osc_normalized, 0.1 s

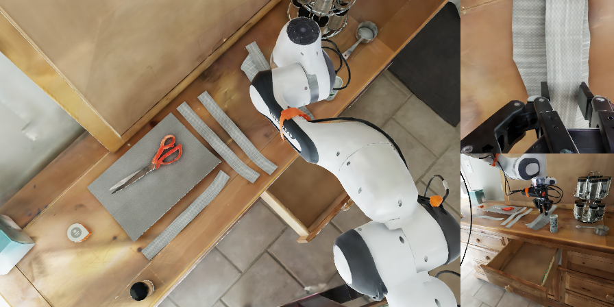R 766 -3 44, 9 3 -100, -22 98 1, 32. Camera 356 275 1160, 23 -8 -97, -31 -95 0

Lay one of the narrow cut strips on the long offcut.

[0.003, -0.009, -0.005, 0.000, 0.001, -0.011, 1.00]
